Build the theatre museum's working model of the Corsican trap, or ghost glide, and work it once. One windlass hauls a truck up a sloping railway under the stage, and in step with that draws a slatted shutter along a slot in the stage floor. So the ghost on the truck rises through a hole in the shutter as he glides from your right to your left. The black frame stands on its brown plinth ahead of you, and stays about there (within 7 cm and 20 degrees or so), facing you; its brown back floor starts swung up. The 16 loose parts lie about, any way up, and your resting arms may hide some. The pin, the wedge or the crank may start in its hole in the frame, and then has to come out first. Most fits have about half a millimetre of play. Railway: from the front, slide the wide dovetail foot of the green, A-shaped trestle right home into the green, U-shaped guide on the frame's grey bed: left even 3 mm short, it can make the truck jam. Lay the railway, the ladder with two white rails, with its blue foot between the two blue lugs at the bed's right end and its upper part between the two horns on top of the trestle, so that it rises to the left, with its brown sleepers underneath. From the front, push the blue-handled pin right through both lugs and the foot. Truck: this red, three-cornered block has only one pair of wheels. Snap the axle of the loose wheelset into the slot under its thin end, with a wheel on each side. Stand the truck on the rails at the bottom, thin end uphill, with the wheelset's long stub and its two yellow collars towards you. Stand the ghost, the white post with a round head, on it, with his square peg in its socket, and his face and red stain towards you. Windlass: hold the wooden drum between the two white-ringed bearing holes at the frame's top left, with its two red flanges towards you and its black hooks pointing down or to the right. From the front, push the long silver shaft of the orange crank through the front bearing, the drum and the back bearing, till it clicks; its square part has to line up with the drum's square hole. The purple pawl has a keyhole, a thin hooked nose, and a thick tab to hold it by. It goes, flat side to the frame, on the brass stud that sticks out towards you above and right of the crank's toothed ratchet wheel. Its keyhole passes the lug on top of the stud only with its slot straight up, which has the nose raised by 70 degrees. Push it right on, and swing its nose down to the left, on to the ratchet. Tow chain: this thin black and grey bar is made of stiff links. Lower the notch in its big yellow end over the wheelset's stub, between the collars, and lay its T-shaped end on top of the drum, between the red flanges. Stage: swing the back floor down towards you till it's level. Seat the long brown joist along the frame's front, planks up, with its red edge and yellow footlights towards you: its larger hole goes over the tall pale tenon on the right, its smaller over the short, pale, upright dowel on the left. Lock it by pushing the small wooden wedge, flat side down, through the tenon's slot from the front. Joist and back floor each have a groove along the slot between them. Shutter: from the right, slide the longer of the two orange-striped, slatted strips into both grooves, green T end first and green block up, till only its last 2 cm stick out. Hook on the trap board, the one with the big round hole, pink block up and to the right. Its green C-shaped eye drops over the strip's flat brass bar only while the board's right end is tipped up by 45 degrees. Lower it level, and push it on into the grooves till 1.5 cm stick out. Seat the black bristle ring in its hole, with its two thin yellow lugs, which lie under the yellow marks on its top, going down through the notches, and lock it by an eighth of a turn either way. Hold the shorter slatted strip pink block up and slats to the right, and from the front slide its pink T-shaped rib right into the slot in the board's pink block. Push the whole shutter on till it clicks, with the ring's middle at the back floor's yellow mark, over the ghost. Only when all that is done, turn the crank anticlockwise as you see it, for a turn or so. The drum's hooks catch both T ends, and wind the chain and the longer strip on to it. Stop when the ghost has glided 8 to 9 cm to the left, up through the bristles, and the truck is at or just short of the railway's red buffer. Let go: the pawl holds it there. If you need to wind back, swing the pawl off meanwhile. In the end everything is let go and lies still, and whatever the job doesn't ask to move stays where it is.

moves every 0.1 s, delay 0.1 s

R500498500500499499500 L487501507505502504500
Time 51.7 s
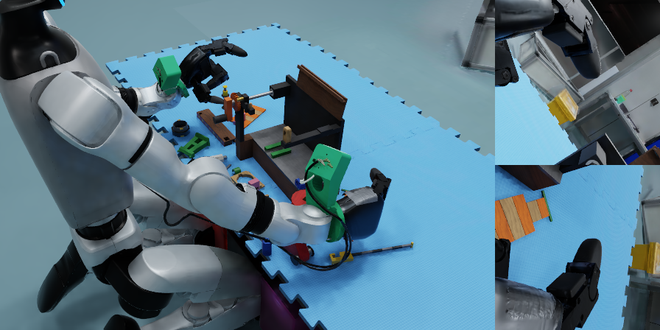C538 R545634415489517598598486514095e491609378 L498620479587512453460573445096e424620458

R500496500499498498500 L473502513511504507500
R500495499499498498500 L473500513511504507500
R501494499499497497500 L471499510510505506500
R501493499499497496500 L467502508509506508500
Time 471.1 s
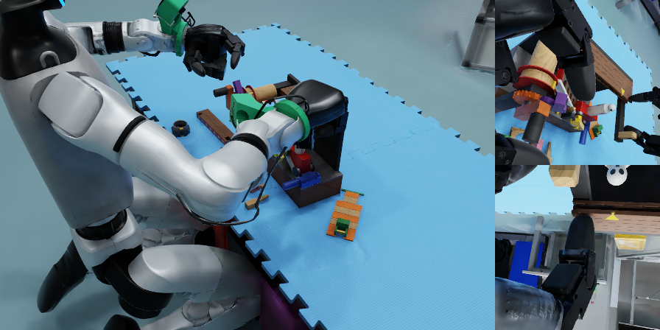C538 R533620425531590530543459580049e495593360 L492607462521525406403516483049e418599479

R492491496507497510505 L504524519512491505500
R491493497507497510505 L503523519512491504500
R492492497507497508505 L502524520512491505500
R492492498507497508505 L501524520512492505500
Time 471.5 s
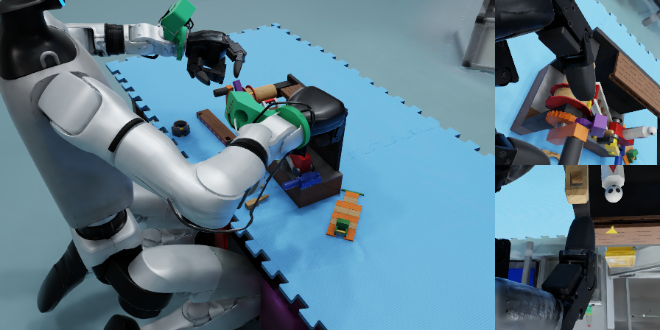C538 R529621423517592534546462580050e494593357 L494614467528537411404514476049e418599479

R492492499507497507500 L500524519511492506500
R491492501508497507500 L500526519512492507500
R490491502509497507500 L500528520513492507500
R489490504510496508500 L498533522514491509500
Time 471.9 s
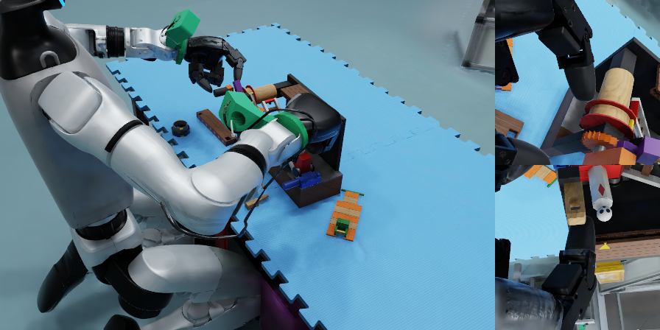C538 R524623422502592540547464580051e493594355 L494624474533552421406511468049e419600479

R487489505510496508500 L497536524516490510500
R493489504508497505500 L497525517511493508500
R493489504508497505500 L495526518512493509500
R492488505509497505500 L494529520514492510500
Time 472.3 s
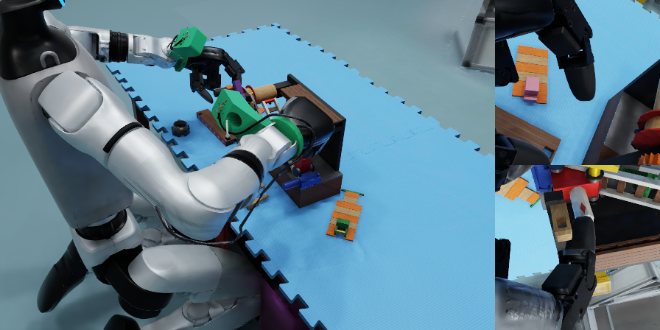C538 R518623424491588546546463581051e492595353 L493633481534565433408508461049e420601479

R496489504508499504500 L495524516511494508500
R495489504509499504500 L493525516512494509500
R493488505510498505500 L491528519514494510500
R490488504512497507500 L489533521516493512500
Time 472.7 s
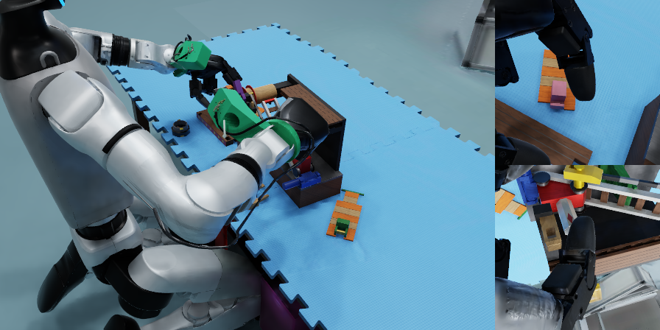C538 R515623424481584551547462580051e491596353 L491642486532578445411505455049e421602478

R490488503512497508500 L487533521517494513500
R490488501513498508500 L487529518515495512500
R491488500513498509500 L488525515513496511500
R491488499513498508500 L491515510509497507500
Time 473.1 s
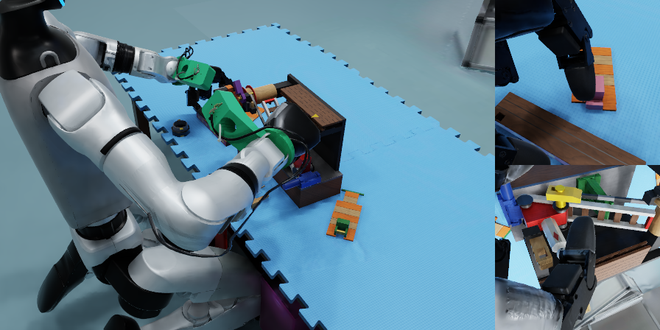C538 R509623424469575558548460578051e489597351 L488651492524589461413501450049e423603477

R493488499513499508500 L495508506505499504500
R493489497513500508500 L497503503503500502500
R494489496514501509500 L498502502
R495490494514502509500 L498501502
